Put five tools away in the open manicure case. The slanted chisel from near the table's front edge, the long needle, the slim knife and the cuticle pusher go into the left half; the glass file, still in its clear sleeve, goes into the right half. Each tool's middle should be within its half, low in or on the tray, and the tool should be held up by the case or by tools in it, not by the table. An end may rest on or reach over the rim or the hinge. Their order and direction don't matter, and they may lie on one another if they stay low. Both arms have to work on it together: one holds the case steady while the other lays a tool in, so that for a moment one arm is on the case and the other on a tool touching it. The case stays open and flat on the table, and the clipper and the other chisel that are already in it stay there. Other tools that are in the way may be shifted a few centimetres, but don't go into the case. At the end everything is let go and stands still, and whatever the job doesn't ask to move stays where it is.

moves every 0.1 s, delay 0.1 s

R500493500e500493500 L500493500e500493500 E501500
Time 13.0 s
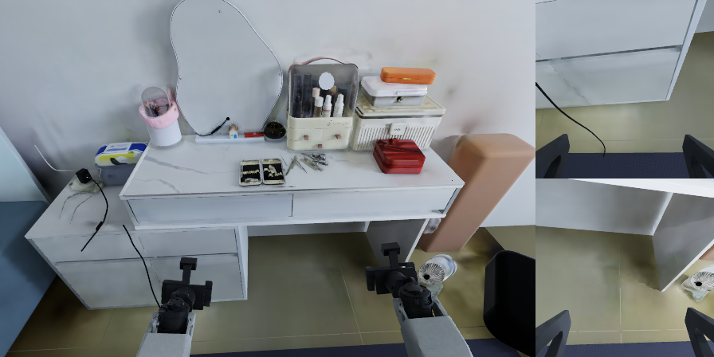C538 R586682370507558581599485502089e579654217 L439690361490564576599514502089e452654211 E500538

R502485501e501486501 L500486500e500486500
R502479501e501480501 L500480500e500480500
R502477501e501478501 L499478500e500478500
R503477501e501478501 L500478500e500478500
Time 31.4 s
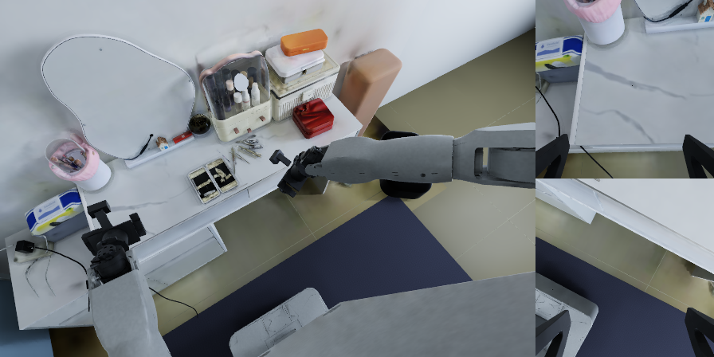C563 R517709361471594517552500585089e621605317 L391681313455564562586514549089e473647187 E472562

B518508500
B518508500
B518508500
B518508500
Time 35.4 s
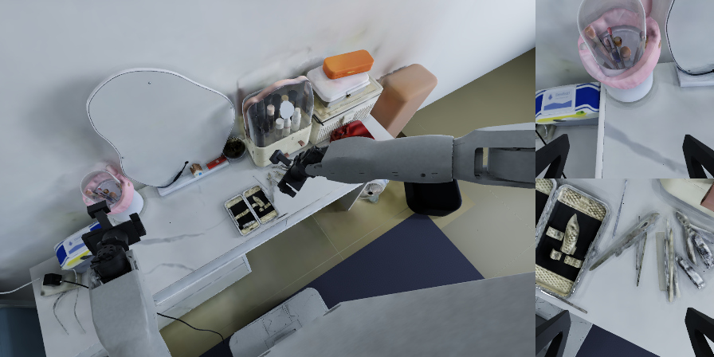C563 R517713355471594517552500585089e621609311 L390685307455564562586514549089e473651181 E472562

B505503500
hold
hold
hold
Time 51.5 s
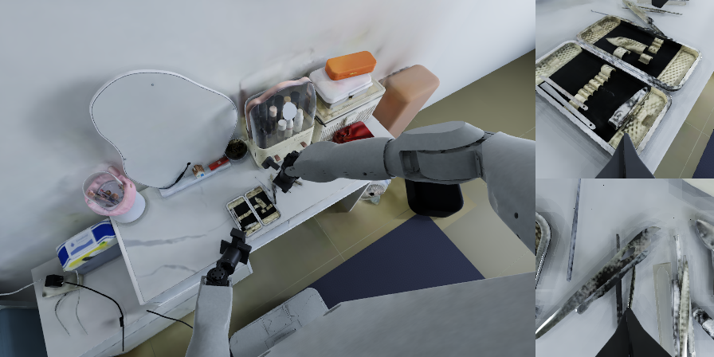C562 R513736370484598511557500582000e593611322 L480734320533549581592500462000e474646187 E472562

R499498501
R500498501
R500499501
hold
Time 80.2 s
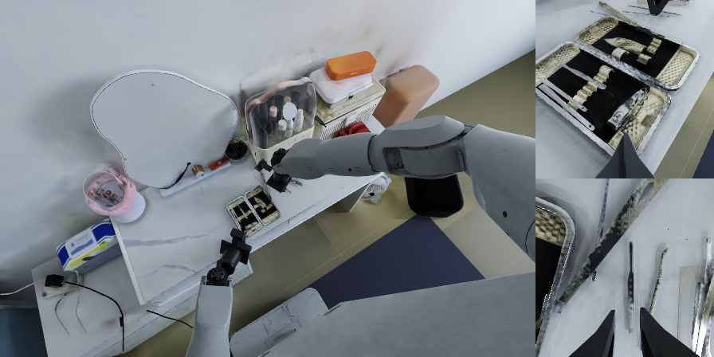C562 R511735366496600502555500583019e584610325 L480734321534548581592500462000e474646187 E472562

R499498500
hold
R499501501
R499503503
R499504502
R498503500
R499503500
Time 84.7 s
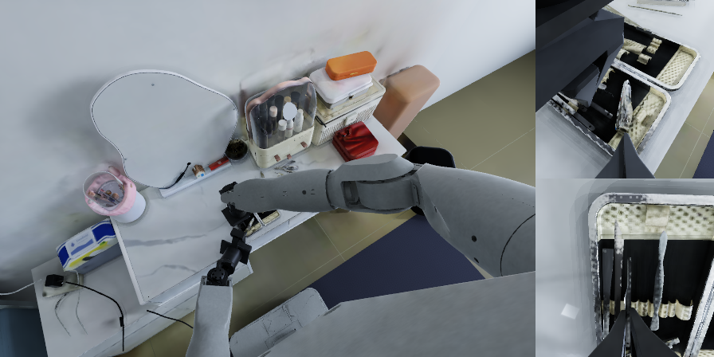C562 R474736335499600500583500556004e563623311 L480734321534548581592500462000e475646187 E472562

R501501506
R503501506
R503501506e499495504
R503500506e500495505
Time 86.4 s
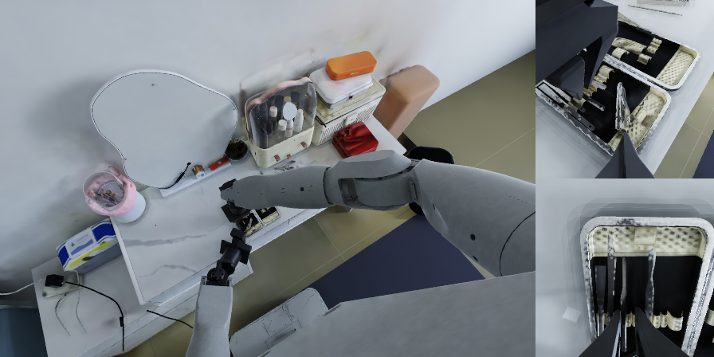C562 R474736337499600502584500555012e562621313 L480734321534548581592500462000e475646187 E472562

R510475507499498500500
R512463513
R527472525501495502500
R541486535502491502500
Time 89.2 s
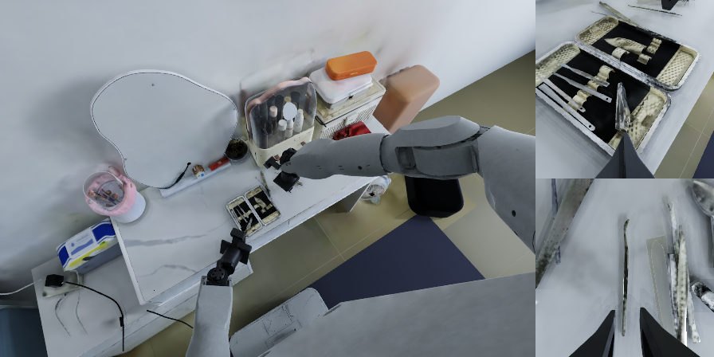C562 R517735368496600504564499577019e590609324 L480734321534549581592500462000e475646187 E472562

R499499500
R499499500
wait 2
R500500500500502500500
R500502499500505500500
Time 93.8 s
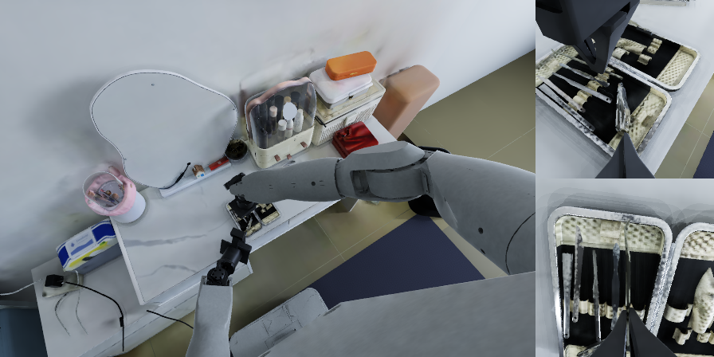C562 R481734341499600501577501564002e567619316 L480734321533549581592500462000e475646187 E472562

R502503503e496496504
R500502502
R501502501
R501502502
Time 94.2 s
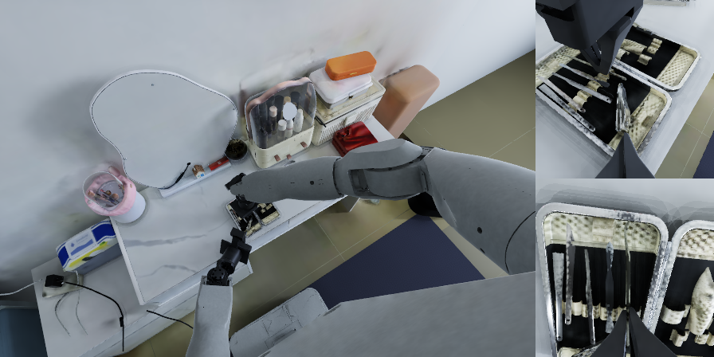C562 R481735341499600500577500564002e567618317 L480734321533549581592500462000e475646187 E472562

R501502502
R501502501
R501502502
R501502502
R501502501
R501501502501501500514
R501501502501501500508
R502501502501501500505
R503501503
R505495504
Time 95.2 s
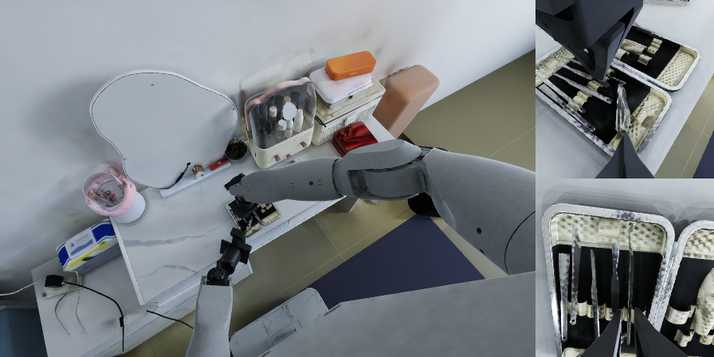C562 R480735341499600500577501564010e567618317 L480734321533549581592500462000e475646187 E472562

R506490505
R513478510501499500500
R519467516501498501500
R535475530503493503500
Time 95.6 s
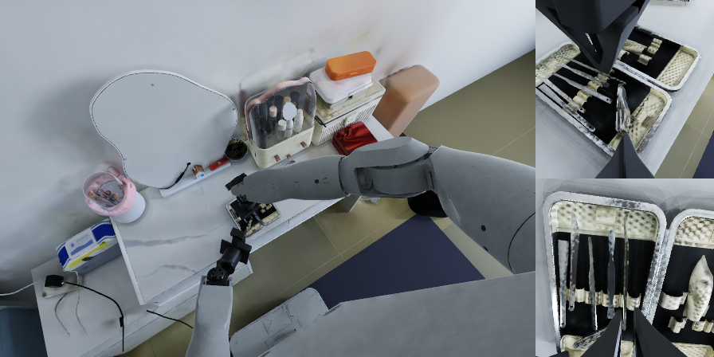C562 R482731340499600501576500565010e572616318 L480734321533549581592500462000e475646187 E472562

R549487544505488505500
R561497549507487504500
R563498546506488504500
R558498542506487505500
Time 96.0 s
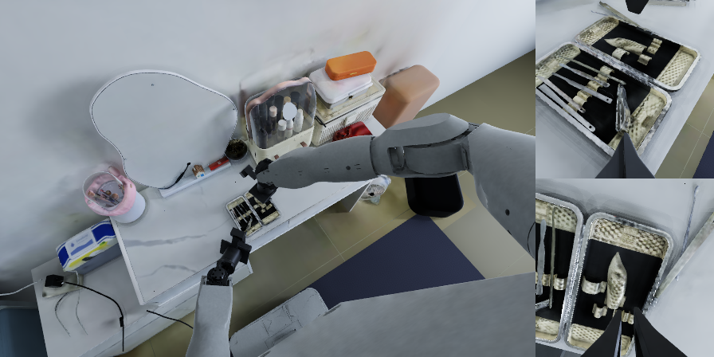C562 R502727357489599507562502579010e589607326 L480734321533549581592500462000e475646187 E472562

R553496541506487505500e540484501
R545496541506490504491e532492496
R540501533504493504491
R532509516501496501500
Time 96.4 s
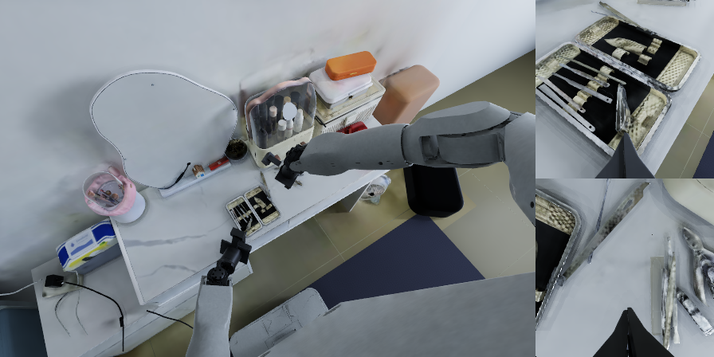C562 R515726370479597511548500588000e600603327 L480734321533549581592500462000e475646187 E472562

R519510507
R503507504e500513489
R496508501e497516488
R499512496
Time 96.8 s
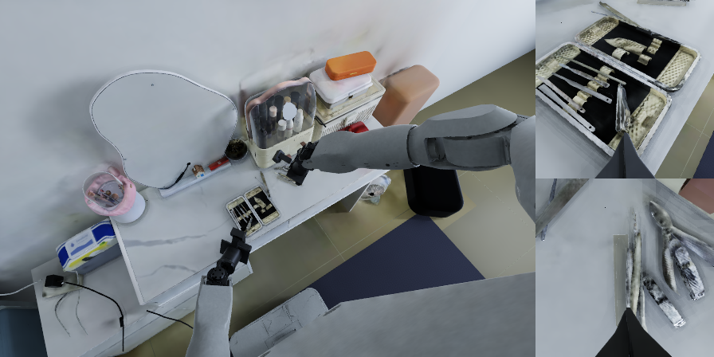C562 R520728376477596513547499588000e602604325 L480734321533549581592500462000e475646187 E472562

R505517490
R505512495
R501506502
R498502502
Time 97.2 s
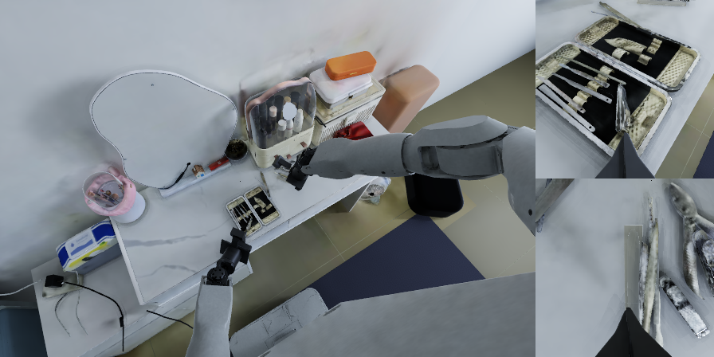C562 R523735372480597510546500589000e601608322 L480734321533549581592500462000e475646187 E472562

R498500502e498505495
Re500504495
hold
R504503496
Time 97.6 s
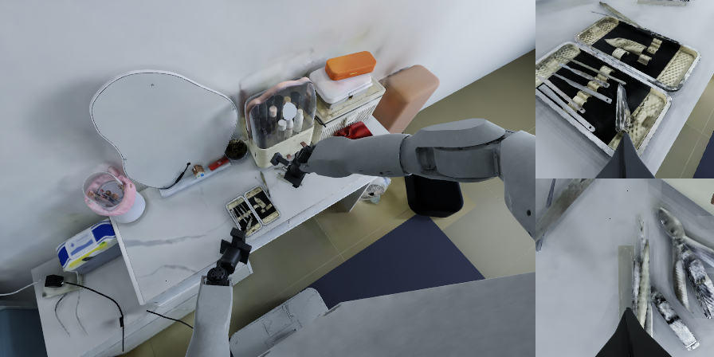C562 R521734374477597512546500589000e600609322 L480734321533549581592500462000e475646187 E472562

R503501498
hold
R499498502
R499498502
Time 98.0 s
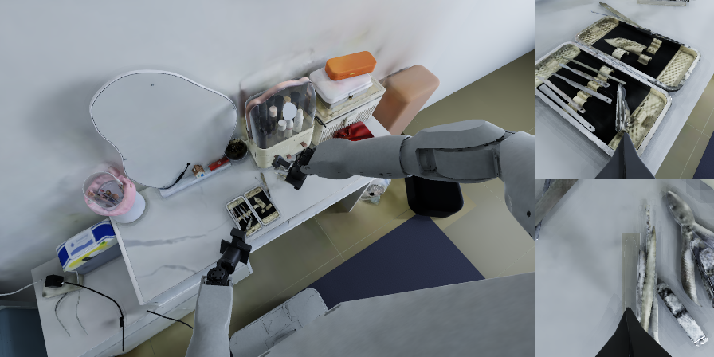C562 R522735373479597511546500589000e600609321 L480734321533549581592500462000e475646187 E472562

R500499501
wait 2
R499501501
R498504501
R498504500
R499504499
R500504499
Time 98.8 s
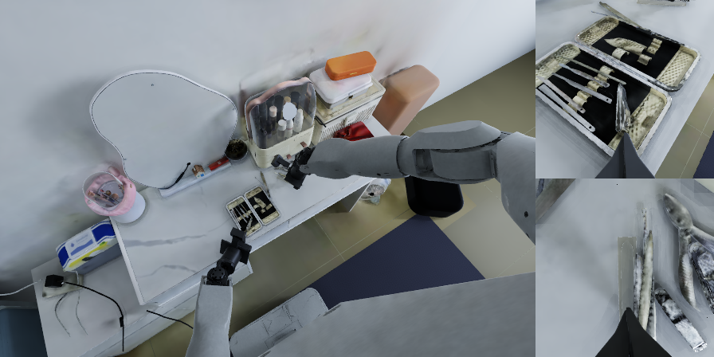C562 R522736373479597511547500588000e599610321 L480734321533549581592500462000e475646187 E472562

R501504500
R501504499
R500500500
R500500500
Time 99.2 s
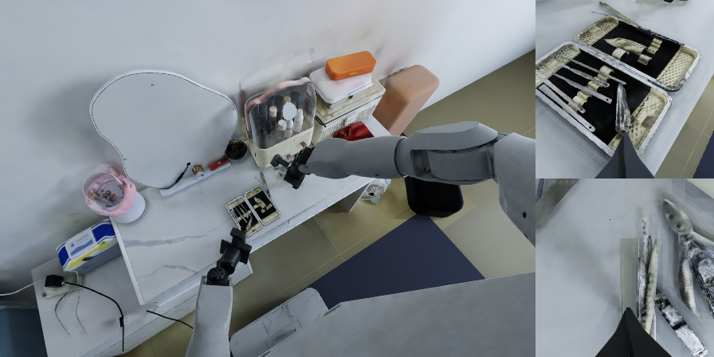C562 R521736374478597511547500588000e598610321 L480734321533549581592500462000e475646187 E472562

hold
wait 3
R502503498
R504504497
R504504494
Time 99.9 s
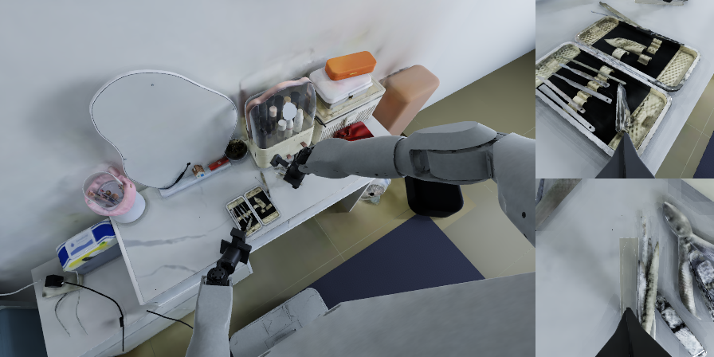C562 R521736374478597511547500588000e598610321 L480734321533549581592500462000e475646187 E472562

R503504491
R503504487
R504504484
R503504481
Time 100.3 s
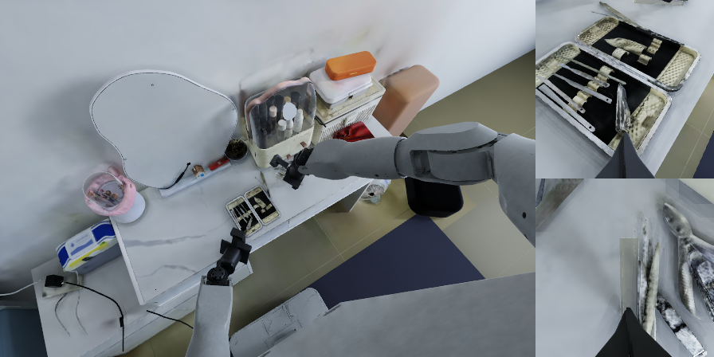C562 R520736373478597513546499589000e598610321 L480734321533549581592500462000e475646187 E472562

R503504481
R505504483
R506504484
R506498488
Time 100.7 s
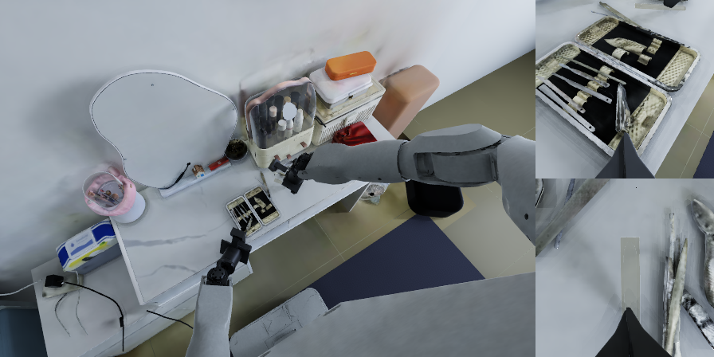C562 R519736369477597513546499589000e601611320 L480734321533549581592500462000e475646187 E472562

R506493491
R506484497498501498530
R505477505499501497530
R504481508498501496522
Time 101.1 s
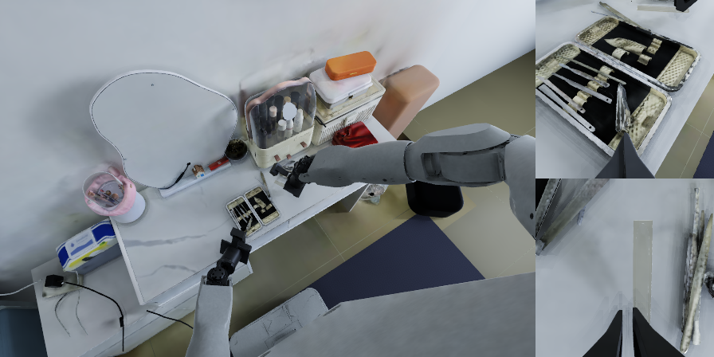C562 R522734363481598508546501589026e603609320 L480734321533549581592500462000e475646187 E472562

R501486512498501495500
R499495508499500496500
R497503504
R496507500
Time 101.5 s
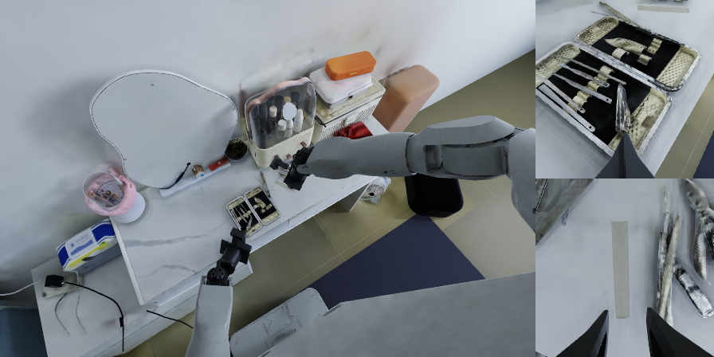C562 R522730368486599508547500588029e602608322 L480734321533549581592500462000e475646187 E472562

R499510498
R500508499
R500507500
R499504500
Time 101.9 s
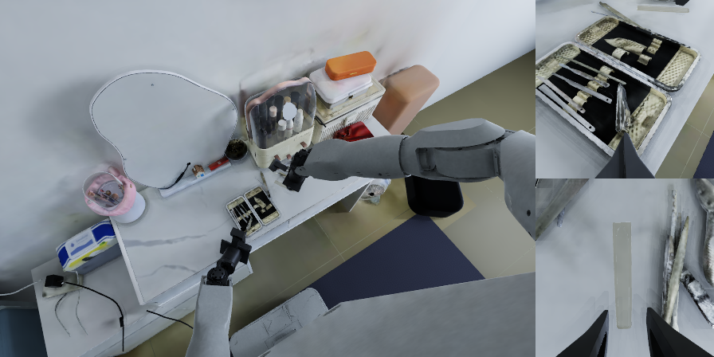C562 R522734368487599507546500589029e600609322 L480734321533549581592500462000e475646187 E472562

R499502500
hold
hold
hold
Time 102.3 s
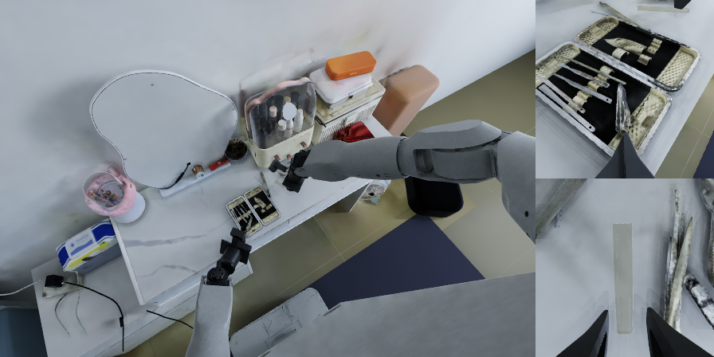C562 R522735368487599507547500589029e599610321 L480734321533549581592500462000e475646187 E472562

hold
R498501499
R495503499
R494503499499499500500
R495502499
R498502500
R500502502
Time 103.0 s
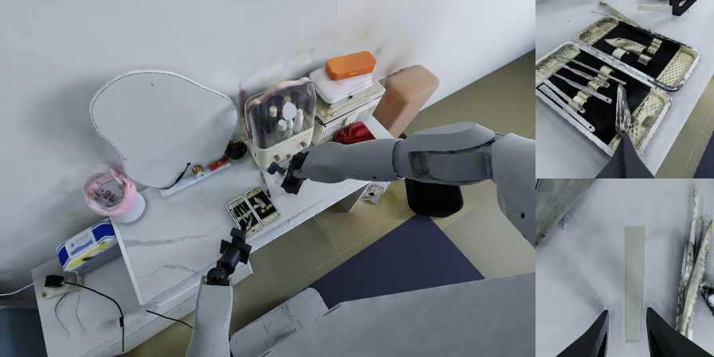C562 R521737366487599506546501589029e597611321 L480734321533549581592500462000e475646187 E472562

R500502502
R499502501
R500500500
R500500500
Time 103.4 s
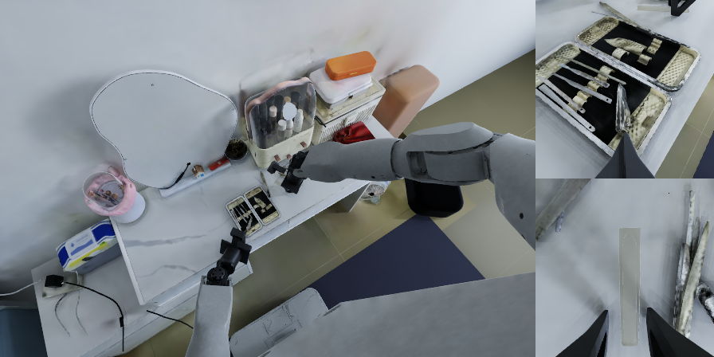C562 R521737367487599505546501589030e596611321 L480734321533549581592500462000e475646187 E472562

R500499500
R501498500
R502499501
R501501499
R501502500
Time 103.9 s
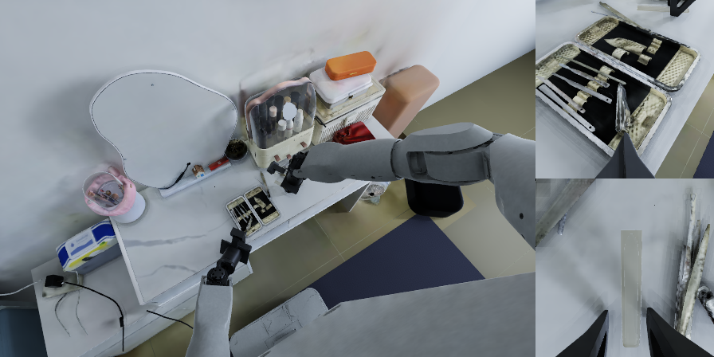C562 R520737367486599506546501589030e596611321 L480734321533549581592500462000e475646187 E472562

R501501500499500500471
R502501500499500500471
R504501504502500498485
R505501504502500498488
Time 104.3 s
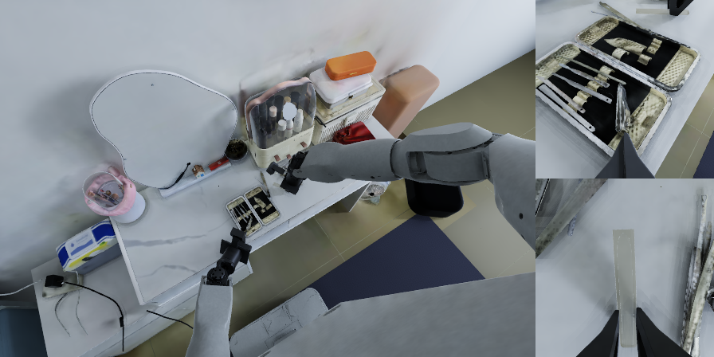C562 R519737366485599504545504589013e596611321 L480734321533549581592500462000e475646187 E472562

R505501504502500499488
R505501503501500499488
R505501503
R505501504
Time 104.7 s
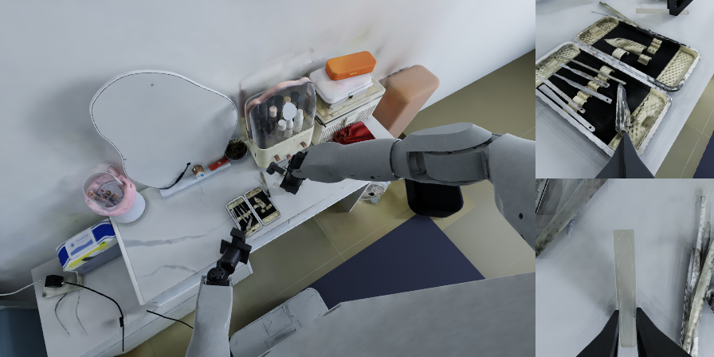C562 R519737366485599504545503589013e596611321 L480734321533549581592500462000e475646187 E472562

R505501503
R505501503
R505501504
R505501503
R505499503
R505497503 L500500500
R504489503
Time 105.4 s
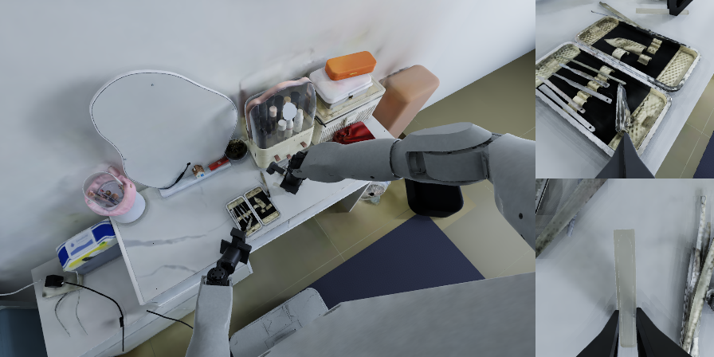C562 R519737366486599504545502589013e597611321 L480734321533549581592500462000e475646187 E472562

R502481501
R490478494500508498490
R478478490499516497490
R466488478497521498490
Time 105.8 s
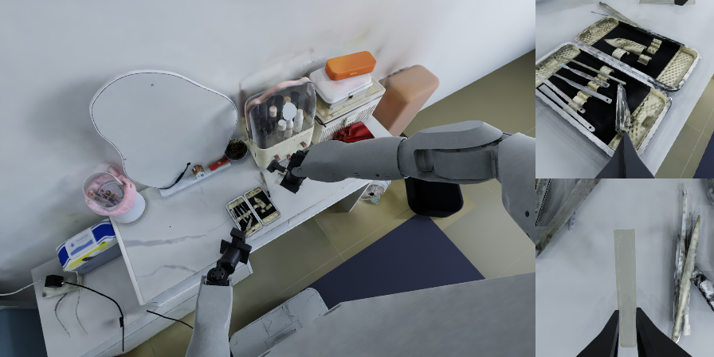C562 R518730367491599508556499583013e598612320 L480734321534548581592500462000e474646187 E472562

R459499467495522498490 L500501500
R461510459494522497490e470521486
R462512459494521497490e467517489
R469509478497514498490 L499502499
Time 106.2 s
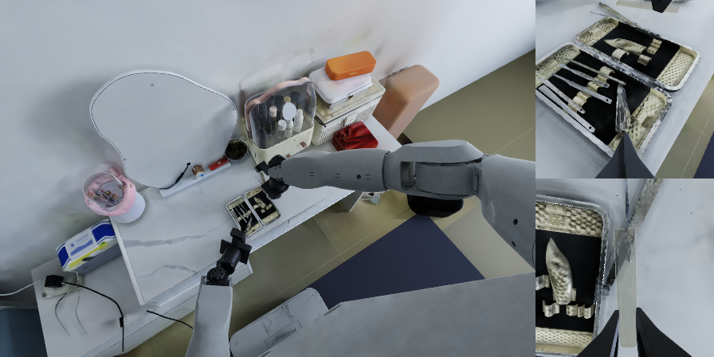C562 R505731355496600504577500563013e591618315 L480734321534548581592500462000e474646188 E472562

R476508493499507500490 L499502499
R487507498500503500490 L499502499
R498506500 L499502498
R501503501e497493508 L499502499
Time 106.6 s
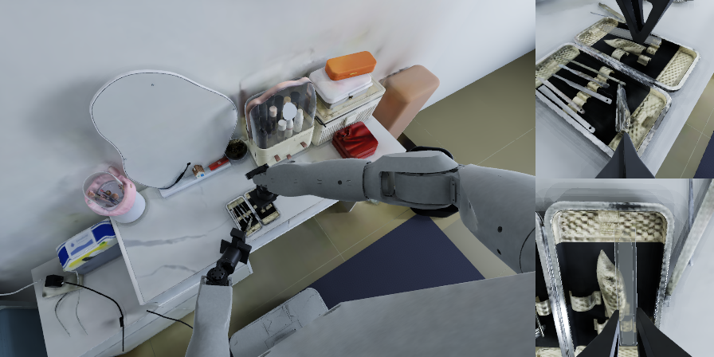C562 R497734350497600503583501556013e582622313 L480734321534548581592500461000e474646188 E472562

R501502501e497491510 L499502499
R500499503 L499501499
R501499503 L499502498
R501499502 L499502499
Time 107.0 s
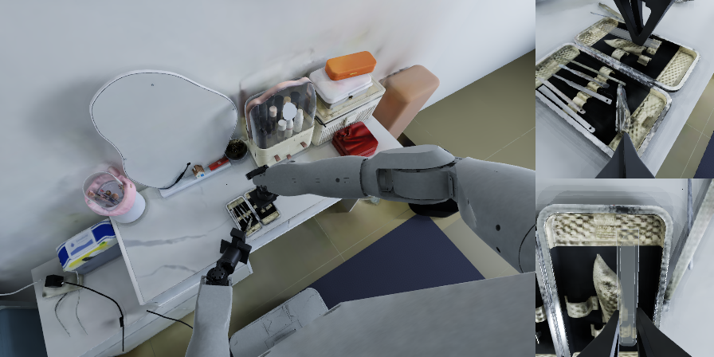C562 R497735351498600503583500555013e581620314 L480734321534548581592500461000e474646188 E472562

R500498501
R501498501 L499501499
R501498501 L499502498
hold
R500499500500500500514
R500499500500500500509
R500498501500500500506
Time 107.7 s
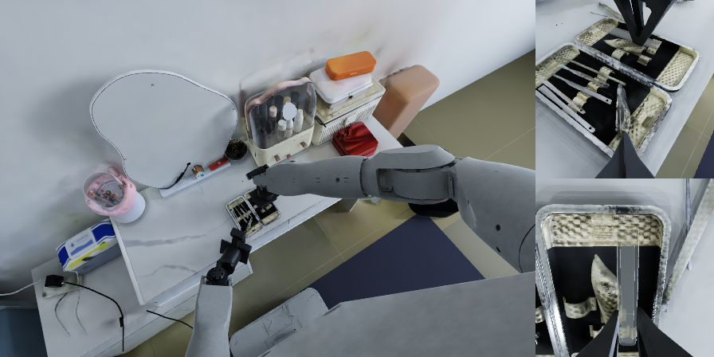C562 R497735351498600503583500555018e581620315 L480734321534548581592500461000e474646188 E472562

hold
R500493500e503491508 L499497500
R500488500e506489511 L499494500
R503472500504498503504 L498484498500500500514
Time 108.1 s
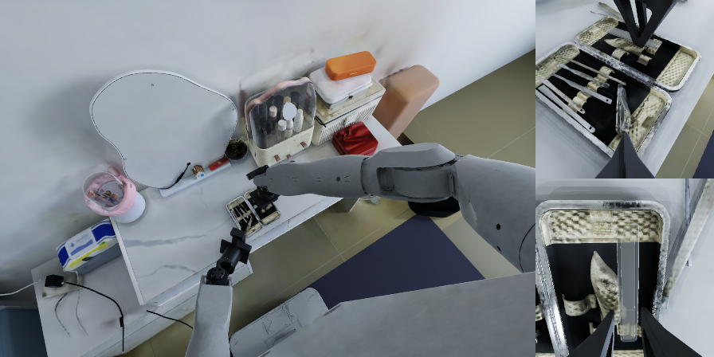C562 R497734349498600502584501555021e585618316 L480734321533549580592499462000e474646186 E472562

R506459502508496505500 L500473496501500500507
R515460498512493508512 L494467485502500500521
R522467497515491510510 L489467475502500500515
R522475494513492509510 L488474471501501500522
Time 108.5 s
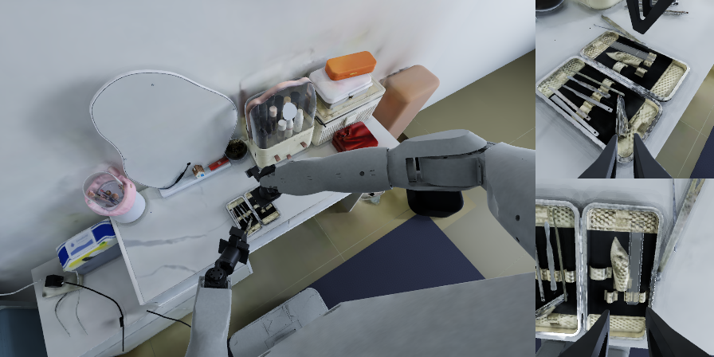C562 R497720349487598515579502561030e596613319 L479724318533549581593500462017e474646180 E472562

R522483491510493506506 L490480474500501500514
R513489493507495504505 L495484485501501499512
R506491497504497503500 L498485493502500499505
R502494498 L500490498
